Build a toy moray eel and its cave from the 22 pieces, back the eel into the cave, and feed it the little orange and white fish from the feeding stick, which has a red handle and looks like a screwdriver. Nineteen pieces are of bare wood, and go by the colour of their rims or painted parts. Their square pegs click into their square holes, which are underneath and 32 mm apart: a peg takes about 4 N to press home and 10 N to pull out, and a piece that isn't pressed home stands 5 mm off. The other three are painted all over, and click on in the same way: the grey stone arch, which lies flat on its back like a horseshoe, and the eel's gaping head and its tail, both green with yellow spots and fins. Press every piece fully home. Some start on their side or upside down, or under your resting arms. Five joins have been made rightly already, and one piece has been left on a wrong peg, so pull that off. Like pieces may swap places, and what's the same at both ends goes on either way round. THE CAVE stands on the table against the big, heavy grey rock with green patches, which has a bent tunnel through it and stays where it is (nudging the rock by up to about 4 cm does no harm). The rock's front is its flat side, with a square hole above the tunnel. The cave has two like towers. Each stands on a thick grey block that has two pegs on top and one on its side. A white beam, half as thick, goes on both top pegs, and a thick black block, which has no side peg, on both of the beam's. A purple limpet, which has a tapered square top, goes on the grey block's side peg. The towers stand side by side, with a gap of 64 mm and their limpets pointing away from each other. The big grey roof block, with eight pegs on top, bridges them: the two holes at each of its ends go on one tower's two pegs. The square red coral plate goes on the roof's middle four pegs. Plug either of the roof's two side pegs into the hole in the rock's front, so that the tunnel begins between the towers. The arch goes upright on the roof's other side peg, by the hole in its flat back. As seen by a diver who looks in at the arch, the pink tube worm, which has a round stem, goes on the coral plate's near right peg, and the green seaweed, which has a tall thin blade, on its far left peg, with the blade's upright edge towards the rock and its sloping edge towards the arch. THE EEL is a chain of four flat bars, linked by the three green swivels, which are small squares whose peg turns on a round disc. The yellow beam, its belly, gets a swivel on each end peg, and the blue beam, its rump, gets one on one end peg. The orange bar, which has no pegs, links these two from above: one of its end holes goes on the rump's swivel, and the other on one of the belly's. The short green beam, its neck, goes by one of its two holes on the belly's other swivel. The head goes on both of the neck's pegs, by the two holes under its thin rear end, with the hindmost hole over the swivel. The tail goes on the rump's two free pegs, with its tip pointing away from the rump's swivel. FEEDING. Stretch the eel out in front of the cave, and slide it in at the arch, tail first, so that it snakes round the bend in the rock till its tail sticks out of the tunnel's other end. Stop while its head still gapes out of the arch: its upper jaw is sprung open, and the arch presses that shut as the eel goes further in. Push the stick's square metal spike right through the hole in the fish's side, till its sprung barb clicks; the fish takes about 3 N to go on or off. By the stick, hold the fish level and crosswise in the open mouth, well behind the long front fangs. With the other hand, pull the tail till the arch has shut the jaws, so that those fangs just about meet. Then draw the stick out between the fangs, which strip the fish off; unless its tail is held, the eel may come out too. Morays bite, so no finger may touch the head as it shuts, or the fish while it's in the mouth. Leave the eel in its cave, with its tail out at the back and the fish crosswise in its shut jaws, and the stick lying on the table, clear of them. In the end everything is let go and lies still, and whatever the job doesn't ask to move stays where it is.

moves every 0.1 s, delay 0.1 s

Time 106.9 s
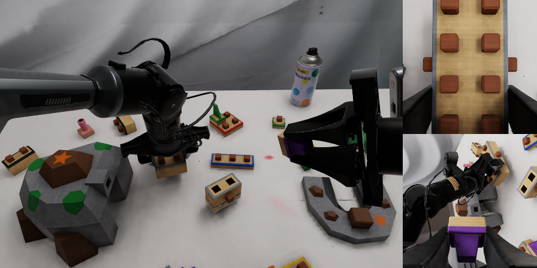C543 R529554308419536546530593481031 L483603346489593534596502527063

L505502508504501500490
L505502508504501500490
L504503507504501500490
L504502506503501500490
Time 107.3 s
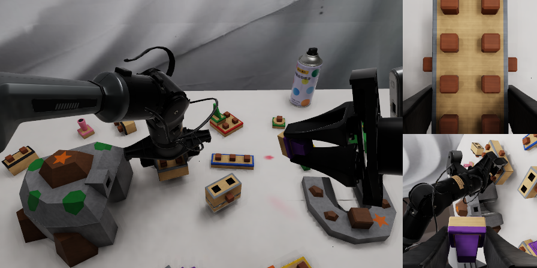C543 R529554308419536546530593481031 L483605346489593534596502527063

L503499505503501500490
L502498504503501500490
L503497504503501500490
L502497504503501501490
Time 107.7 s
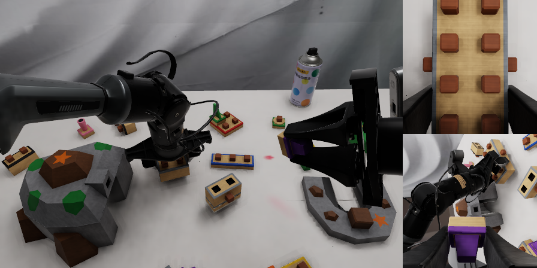C543 R529554308419536546530593481031 L484606347489593535596501527063

L502497504
L502497503
L501498503
L501499502
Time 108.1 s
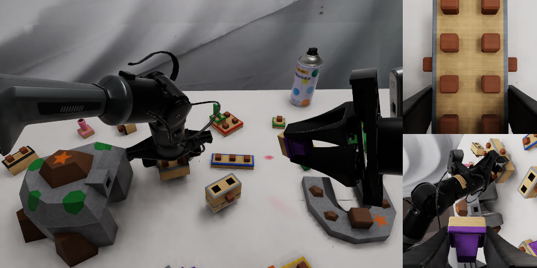C543 R529554308419536546530593481031 L484606347488592536596502527063

L501499502
hold
hold
hold
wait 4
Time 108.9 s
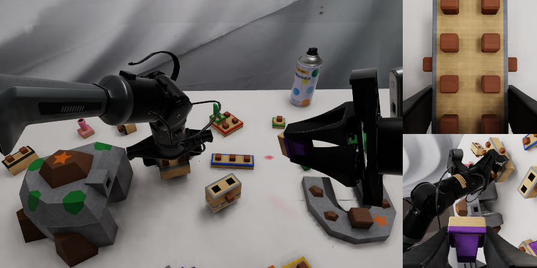C543 R529554308419536546530593481031 L484605348488592537596501527063

L500503499
L500507499
L499509499
L499510498
L498510497
L497511496
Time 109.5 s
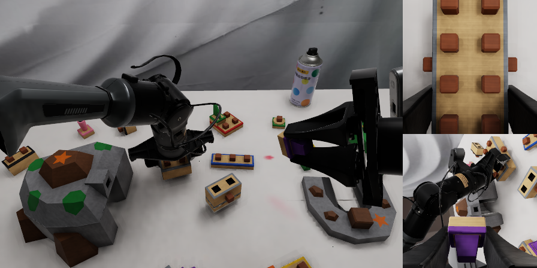C543 R529554308419536546530593481031 L485607348489592538596500527063

L497510496
L497510497
L498507497
L498506497
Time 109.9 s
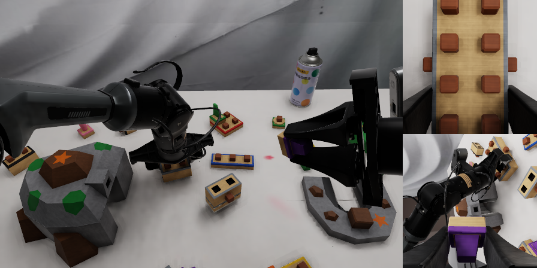C543 R529554308419536546530593481031 L485609348489592538596500527063

L497505496
L497504497
L497504496
L497504496
L498503497
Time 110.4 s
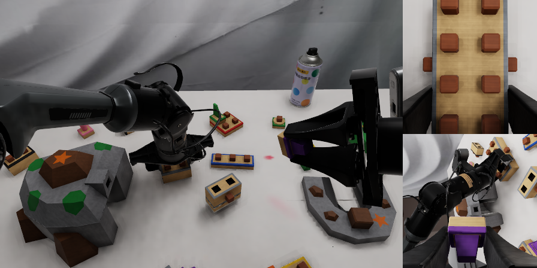C543 R529554308419536546530593481031 L484610348489592538596501526063

L498502498
L498502498
L499501498
L499502498
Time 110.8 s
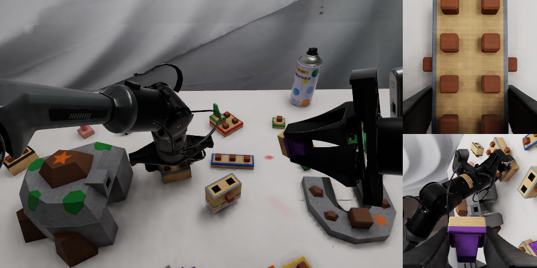C543 R529554308419536546530593481031 L484610348489592538597501526063

L498502498
L498501499
L499501499
L499501499
L499501499
L499501499
hold
L500501499499500500514
L500501500499500500513
L500500500499500500509
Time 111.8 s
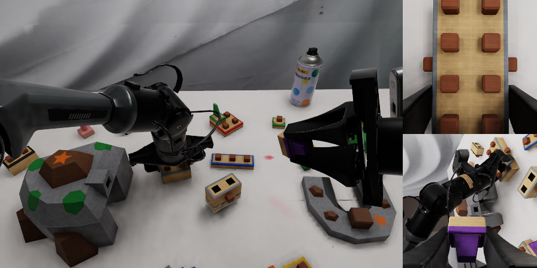C543 R529554308419536546530593481031 L484610348489592538596501526074

hold
hold
L501499502
L501499502
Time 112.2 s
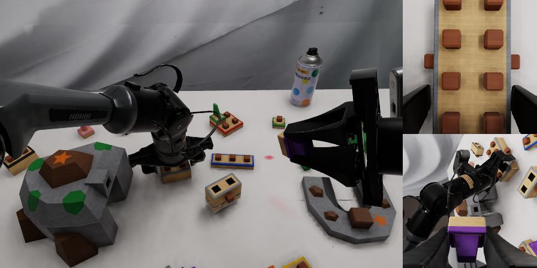C543 R529554308419536546530593481031 L484610347489592537596501526075

L501499502
L502498501
L501498501
hold
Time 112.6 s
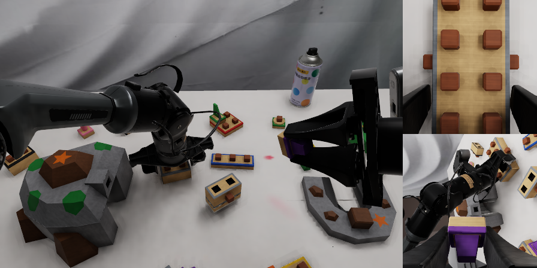C543 R529554308419536546530593481031 L484610347489592537597501526075

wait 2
R506506500499500495490 L501491497
R512513500499500490490 L502483494
R521521499499500484490 L504472489
R528525499499501480490 L506462486501499499500
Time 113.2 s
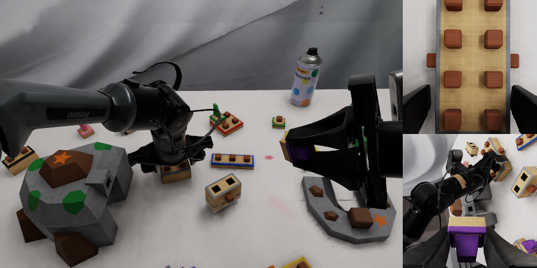C543 R532558307421542545537591480031 L484607346488592536596502527075

R531524500499501479490 L515461482501496498500
R532522500499502480490 L522464479501494498500
R528516501500502483490 L522472481500493498500
R529513502500503484490 L526481478500492497500
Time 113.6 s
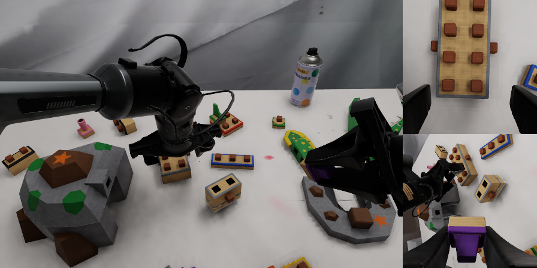C543 R539565306430557543554582478031 L489597342488592537596501529075

R530512502500503484490 L530486477499490497500
R531512502500503484490 L532489475499489497500
R531511501500503485490 L533495473499489497513
R529509501500503487490 L529502473499490498513
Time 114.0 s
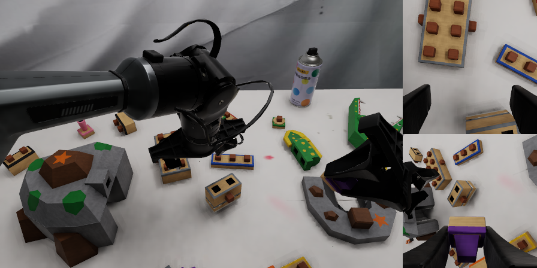C543 R547570305440568542566572477031 L500591335487593536592498538078

R525506502500503488490 L525504475499491498507
R520504502501503491490 L519504481499493499500
R516502502501503493490 L514506486499494499500
R514500503501503494490 L510508489499495500500
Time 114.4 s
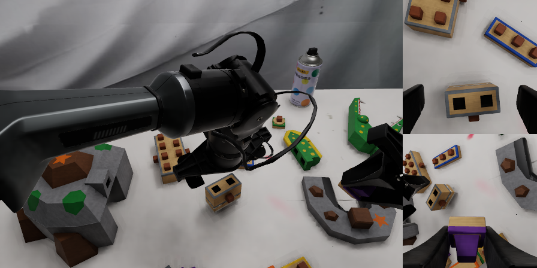C543 R553573304448575541573564475031 L508592328486593534589496545087

R513500503501502495490 L508509491499495500500
R512499504502502495490 L507509491499496501500
R510498504502502496490 L506507493499497500500
R508498503502502496490 L503505495
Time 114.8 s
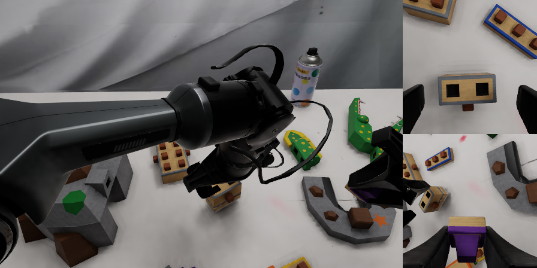C543 R555574304451577541575561474031 L511594325485593533587497549087

R507497504502502497490 L500505498
R506497504502502498490 L499507501500498501500
R506496504503502498490 L498509502
R506496504503502498490 L498509503
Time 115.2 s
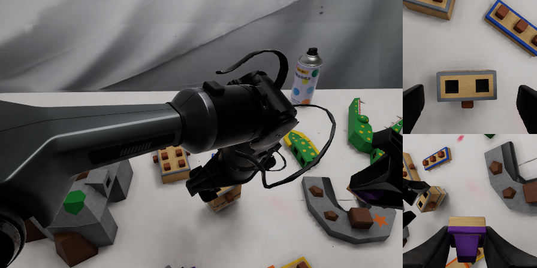C543 R556574304452578541576560474031 L512596324484593532587497550087

R505497504502502498490 L498505503
R503498503 L499503502
R502499502 L499502501
L499502501
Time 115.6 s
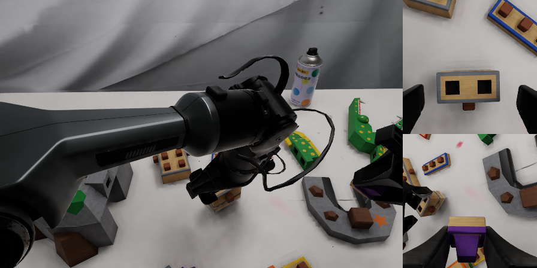C543 R557574305454578543576559474031 L512597324484594531586498550087

L499502501
L499502501
L499502501
L499502501
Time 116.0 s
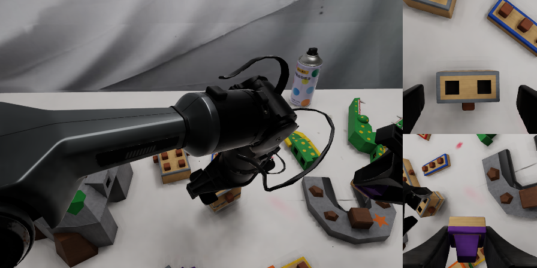C543 R557574305454578543576559474031 L512597324484594531586498551087

L499502501
L499501500
hold
hold
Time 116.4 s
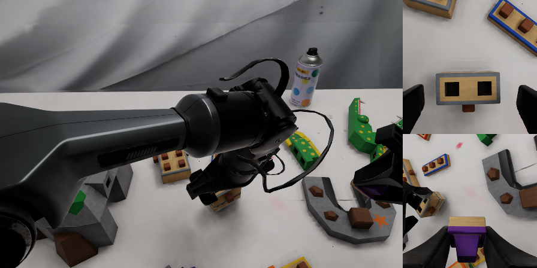C543 R557574305454578543576559474031 L511598324483593532586498551087

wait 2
L499507502499499502500
L497512504498499503500
L498511504498499503500
L498509506
L498506506
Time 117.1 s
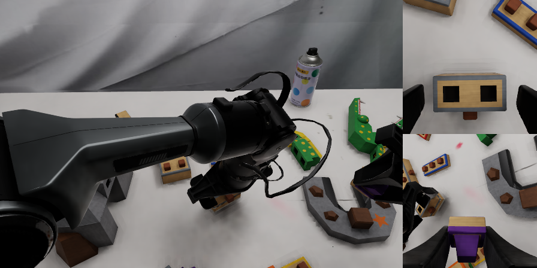C543 R557574305454578543576559474031 L511602325481593530586501551087

L498506506
L498506506
L498507506
L498507506
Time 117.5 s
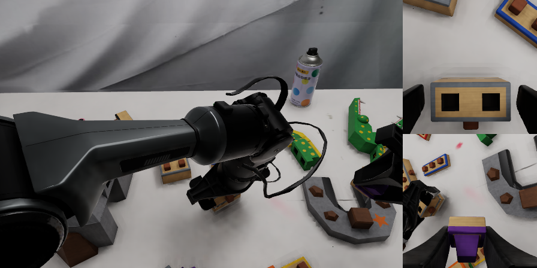C543 R557574305454578543576559474031 L510604326480593530586502552087

L497508505
L497506503500499501491
L498503502500499501491
L498501502500499501495
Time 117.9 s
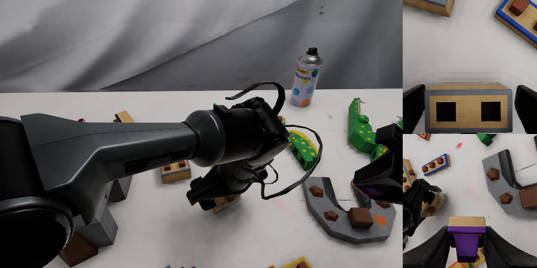C543 R557574305454578543576559474031 L510607327480593530586502552080

L499500502
L500499502
L500498502
L500498502500500499491
L500498502500500499491
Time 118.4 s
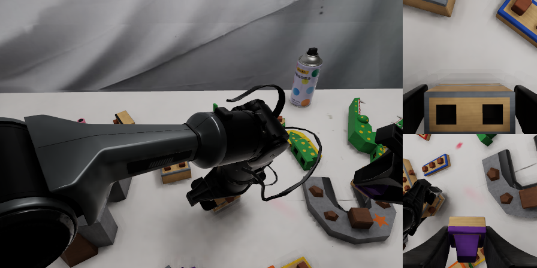C543 R557574305454578543576559474031 L510607327479593530586502552077

L500498502500500500495
hold
hold
hold
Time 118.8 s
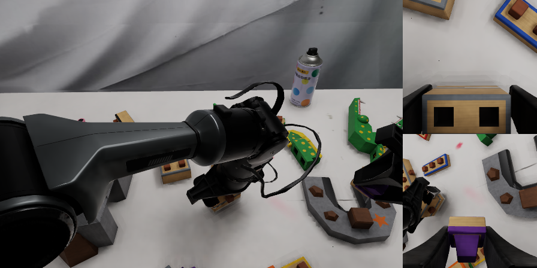C543 R557574305454578543576559474031 L510606328480593530585501552071

L499501499500500500481
L499501499500500500481
L499501499500500500490
L499501499500500500490
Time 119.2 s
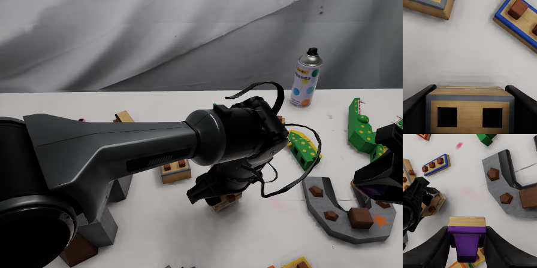C543 R557574305454578543576559474031 L510606328480593530585501552063

L499501499500500500490
hold
hold
hold
hold
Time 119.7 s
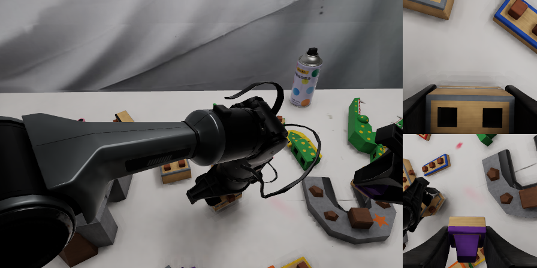C543 R557574305454578543576559474031 L510606328480593530585501552063

R491495501500502504490 L500491499
R483491502499505507490 L500482499
R472484502498508513490 L499472493500499495490
R465479502497511517490 L501462488500499488490
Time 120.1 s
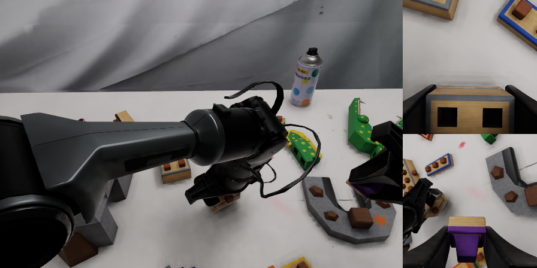C543 R554572305453577544573562471031 L509605327479593530585503552063

R474483502498509513490 L503469491500499488490
R473482500497509514490 L503476487499496485490
R469480499495509516490 L502481482498494482490
R464477496494510520490 L501479476497492479490
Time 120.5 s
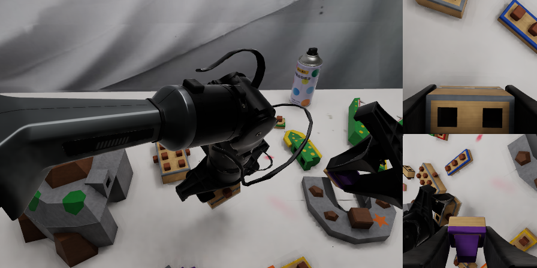C543 R544566305446570546558571461031 L507596321490596528583492555063

R463475494493510521490 L502475476498490477490
R465475491491509522490 L502472478498488476490
R466475490490509522490 L502470480498488476490
R467475488489508521490 L501468481498487477490
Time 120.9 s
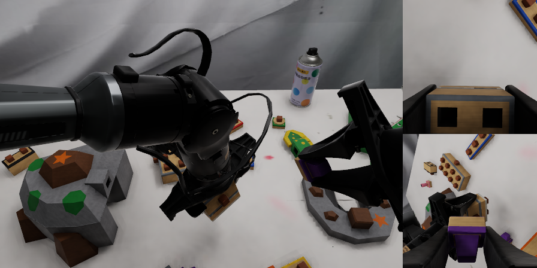C543 R534560303437562547540577450031 L506590314507597525574478563063

R468475486489507521490 L501467482498487477490
R470475484488506521490 L500465482498487477490
R471475483487505520490 L499464483498487477490
R473475482486505520490 L498462484497487477490
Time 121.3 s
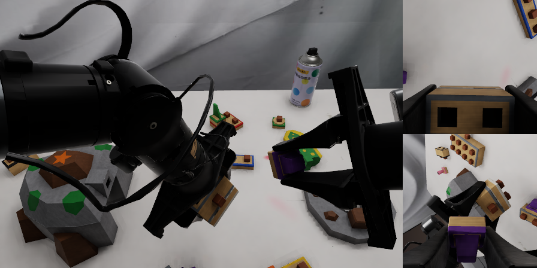C543 R524552299428554544519576438031 L504580307524594525558465573063

R474476481486504520490 L498461484497486477490
R476476480485504519490 L497459484497487478490
R478477480485503518490 L497459484497487478490
R485483486489502513490 L500469491498491484490
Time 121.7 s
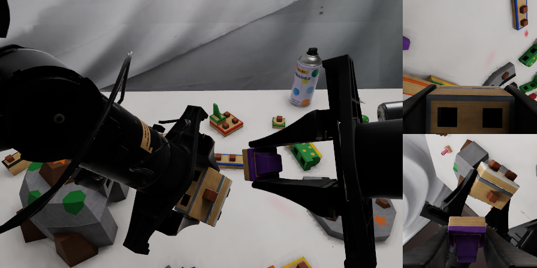C543 R516545292420545540501568426031 L501569301540587527538457582063

R486484485488502513490 L500469491498492484490
R485482482487501514490 L498466490498492483490
R483487486488501512490 L499470491498493485490
R485494493491500509490 L501476495499495488490
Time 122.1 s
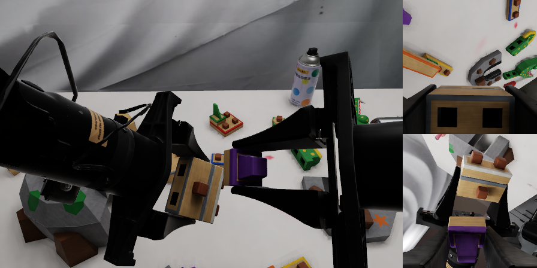C543 R511540287415539536491557418031 L499561296551581529524455586063

R488500499493501506490 L502483498499496491490
R489504500494500504490 L502486500500497493490
R491505500496500502490 L503488501500498494490
R493509502 L504489502501498495490
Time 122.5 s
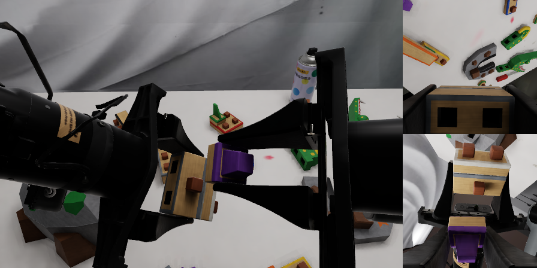C543 R508537286412533535486551415031 L499558295555578529518455587063

R494511503 L504490502501499496490
R494513504 L504491502501499496490
R495513502 L504491502501499497490
R496512501 L504491502501499497490
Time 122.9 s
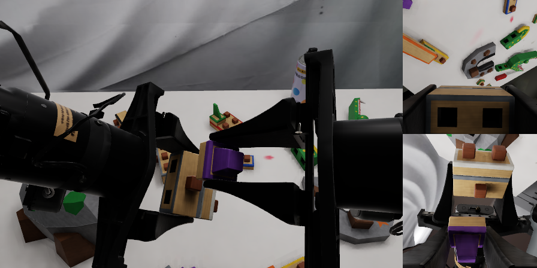C543 R506538287412533535485551415031 L499557295555578529517455588063

R497511500 L504492502501499497490
R498509499 L503492502501500497490
R498509499 L503493502
R498509499 L502495501
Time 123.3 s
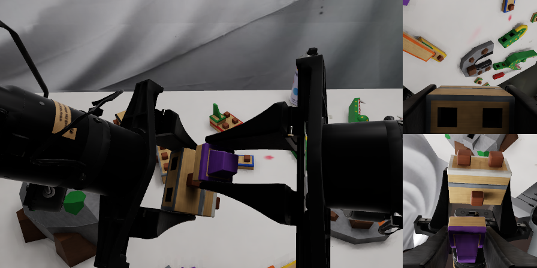C543 R505539287412533534486550415031 L499556295557577530515455588063

R499508499 L501498501
R499505499
R500502500
hold
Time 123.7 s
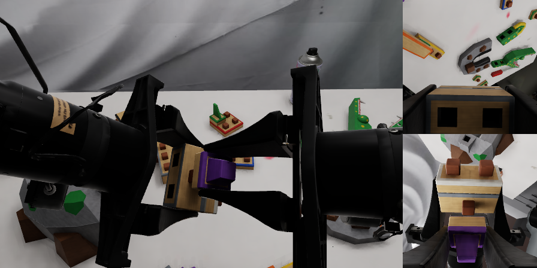C543 R505541287412535533487549414031 L500555295558576530515454588063

hold
hold
R499502501
R497505502500500501490
R497505502
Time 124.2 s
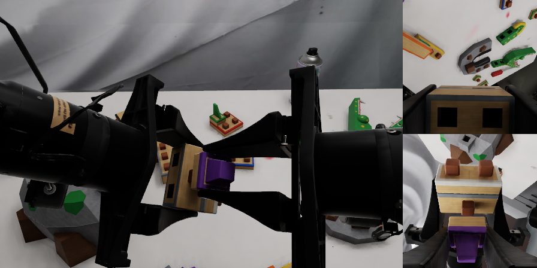C543 R504542287412535533487549414031 L500555295558576530515454587063

R498505503
R498504504500501502490
R499503503
R500502502
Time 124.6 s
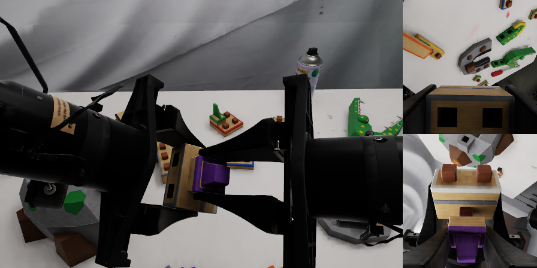C543 R503544288412534533486548414031 L500555295558576530515454587063

hold
hold
hold
hold
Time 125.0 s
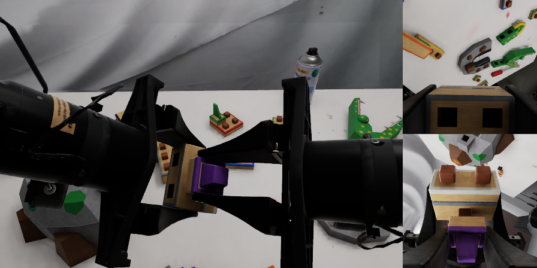C543 R503544288412533533486548414031 L500555295558576530515454587063

R501500502500501499490
R502500503501502499490
R501500502
hold
hold
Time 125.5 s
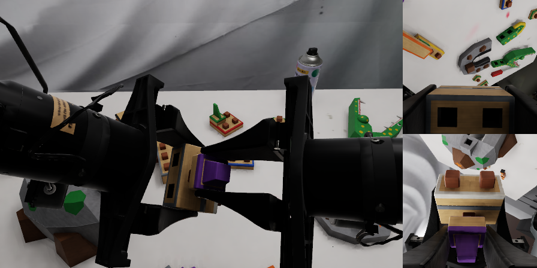C543 R504544289413533535484549414031 L500555295558576530515454587063

hold
hold
hold
hold
